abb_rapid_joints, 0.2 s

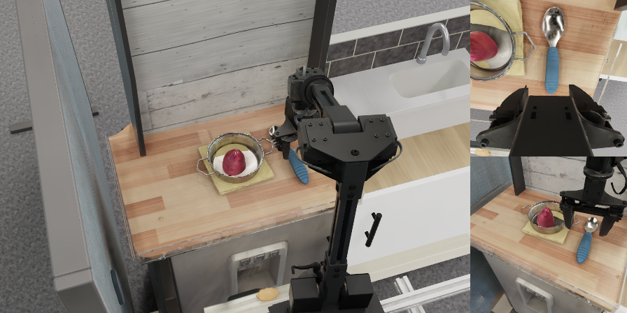R joints -13 8 24 3 56 -24, 282 -65 77, 0 1 -100, 14 -99 -1, 49. Camera -283 225 897, 56 -18 -81, -30 -96 0
MoveAbsJ [-13.1,8.0,24.2,3.0,56.3,-23.6], vmax, fine, tool0;
g_MoveTo 49.0;

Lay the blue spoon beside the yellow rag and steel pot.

MoveAbsJ [-13.2,8.0,23.2,2.7,57.4,-23.5], vmax, fine, tool0;
g_MoveTo 50.0;
